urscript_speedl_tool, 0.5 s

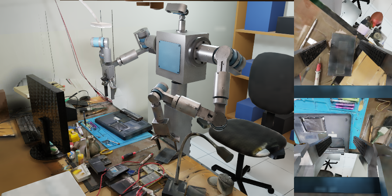R -247 599 1667, 0 100 1, -66 0 75, 65. L 118 761 1268, 24 94 26, 92 -13 -38, 92. Camera 773, 0 34 94, 100 0 0

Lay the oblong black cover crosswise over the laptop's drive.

speedl(in_tool([0.000, 0.000, 0.000, 0.00, 0.00, 0.00]), a=5) # right
rq_move(74) # right
speedl(in_tool([-0.030, 0.003, 0.001, 0.11, 0.12, 0.32]), a=5) # left
rq_move(1) # left
